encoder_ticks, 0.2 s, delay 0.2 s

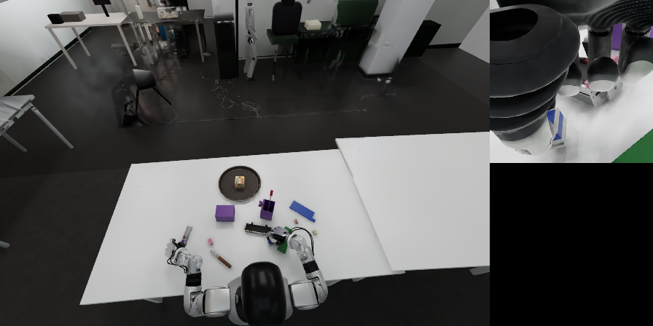R joints -1 -33 7 -8 -33 -16 48, 253 -89 29, -26 43 -86, -85 -53 0, 16, tips -5 -86 129, -7 -115 129, 4 -79 86, 19 -84 84, 33 -87 74. L joints 3 33 6 -17 45 73 -27, 272 365 55, 49 -14 -86, 31 95 2, 44, tips -14 69 137, -16 126 135, -1 79 85, 14 83 83, 28 83 77. Camera -73 42 1062, 64 -2 -77, -6 -100 -2
2042,1672,2124,1953,1673,1867,2591,16,-5,-86,129,-7,-115,129,4,-79,86,19,-84,84,33,-87,74,2077,2419,2119,1853,2563,2878,1738,44,-14,69,137,-16,126,135,-1,79,85,14,83,83,28,83,77

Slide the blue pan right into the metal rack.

2042,1672,2124,1953,1673,1867,2591,0,-5,-86,129,-7,-115,129,4,-79,86,19,-84,84,33,-87,74,2100,2383,2150,1874,2548,2837,1776,42,-14,69,137,-16,126,135,-1,79,85,14,83,83,28,83,77
